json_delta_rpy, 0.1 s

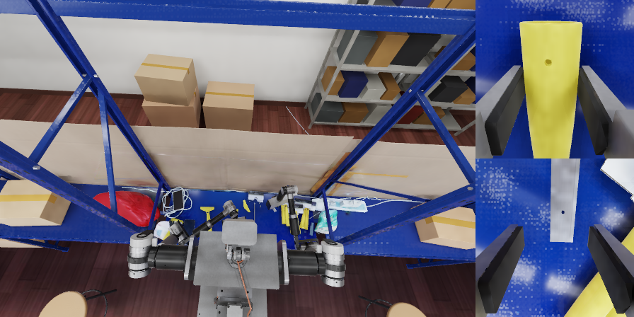R 398 -270 48, -1 0 -100, 42 -91 -1, 36. L 238 15 25, -5 -2 -100, -20 98 -1, 27. Camera -87 15 1464, 53 0 -85, 4 -100 2

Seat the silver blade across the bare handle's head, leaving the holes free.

{"left": {"grip": 0.25}}
